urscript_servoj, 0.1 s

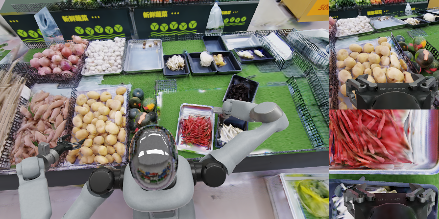R joints -127 -37 43 88 45 -13 -33, 445 -470 28, 13 0 -99, 96 -24 12, 102. L joints 142 -53 -113 -121 -53 35 51, 297 474 285, 76 -29 -58, -35 -94 1, 102. Camera -145 -23 1237, 53 -3 -85, -7 -100 -1
servoj([-2.2117, -0.6458, 0.7500, 1.5351, 0.7935, -0.2299, -0.5677]) # right
rq_move(0) # right
servoj([2.4868, -0.9324, -1.9808, -2.1067, -0.9238, 0.6082, 0.8969]) # left
rq_move(0) # left

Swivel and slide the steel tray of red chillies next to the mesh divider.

servoj([-2.2464, -0.6573, 0.7665, 1.5172, 0.8039, -0.2255, -0.5530]) # right
